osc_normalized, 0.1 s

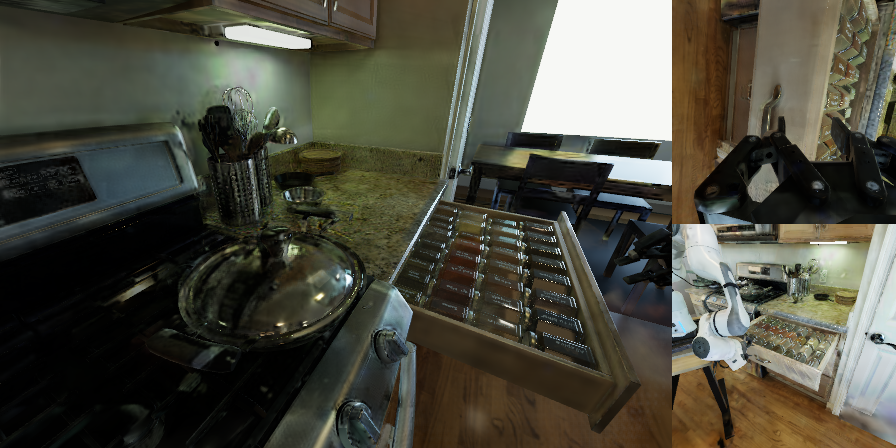R 340 -353 -36, 54 59 -60, 43 42 80, 52. Camera 196 483 358, 79 -42 -46, -47 -88 -1

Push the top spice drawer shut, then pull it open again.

[-0.011, -0.029, -0.053, 0.009, -0.022, -0.048, -0.18]
